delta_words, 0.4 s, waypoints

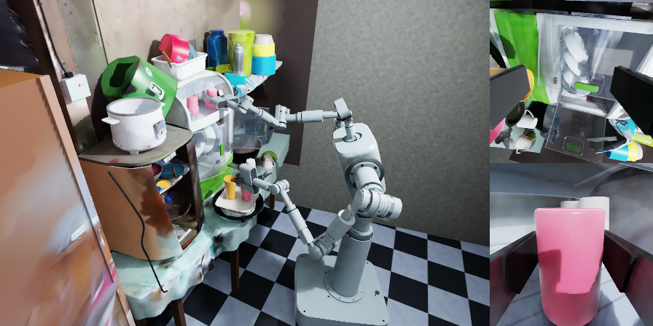R -204 597 1784, -62 -2 79, 78 3 62, 64. L -69 891 1356, -69 14 71, -16 -99 4, 88. Base. Camera 1238, 0 52 85, 100 0 0

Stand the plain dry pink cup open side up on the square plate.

R right 53 up 10 near 28 tipaway 3 cw 1 tipleft 4 close 4 L open 1 B500500500
